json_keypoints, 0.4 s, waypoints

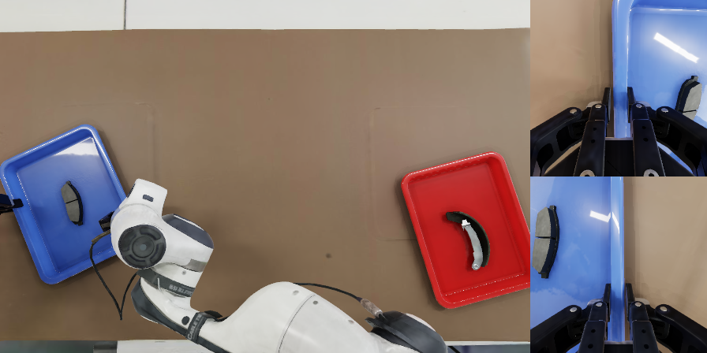R 460 339 29, 19 44 -88, 40 -85 -34, 18. L 469 622 30, 15 -31 -94, 40 -85 34, 20. Camera 441 -4 865, 11 1 -99, -1 -100 -1
{"right": {"points": [436.6, 287.1, 134.1, 452.2, 355.8, 35.1, 467.4, 323.2, 22.2]}, "left": {"points": [451.2, 659.3, 142.5, 477.4, 605.3, 36.7, 461.4, 639.2, 23.0]}}

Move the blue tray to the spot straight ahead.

{"right": {"points": [436.6, 277.8, 158.4, 455.6, 338.8, 56.3, 463.6, 321.7, 49.6]}, "left": {"points": [451.7, 652.0, 166.0, 473.0, 606.2, 56.6, 464.9, 623.2, 49.8]}}
